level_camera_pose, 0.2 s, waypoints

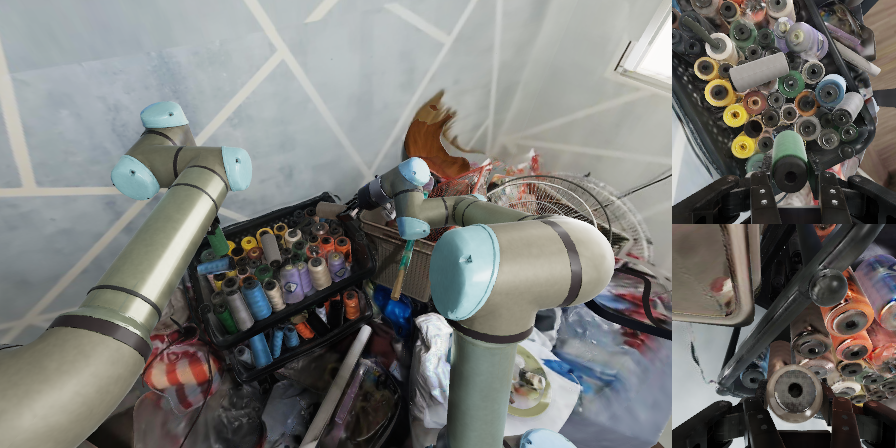R -2 730 751, -60 73 31, -45 0 -89, 49. L -341 603 580, -1 100 1, 0 1 -100, 36. Camera 905, -2 72 69, 100 3 0
R499682438440573531455500411049 L415651395499600501500501400036

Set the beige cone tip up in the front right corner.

R500678434452584525457502410008 L415651395499600502500502400000
